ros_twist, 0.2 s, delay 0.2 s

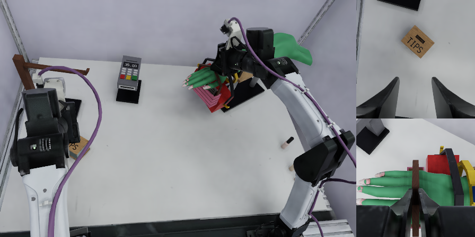R 505 -102 287, 75 42 -51, 49 -87 1, 10. L 272 353 243, 75 10 -65, 14 -99 1, 46. Camera -118 200 859, 56 -21 -80, -11 -98 18

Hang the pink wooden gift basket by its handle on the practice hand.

right_twist: {linear: {x: 0.000, y: 0.002, z: 0.002}, angular: {x: 0.00, y: 0.00, z: 0.00}}
right_gripper: {position: 0.000}
left_twist: {linear: {x: 0.000, y: 0.000, z: 0.000}, angular: {x: 0.00, y: 0.00, z: 0.00}}
left_gripper: {position: 0.046}
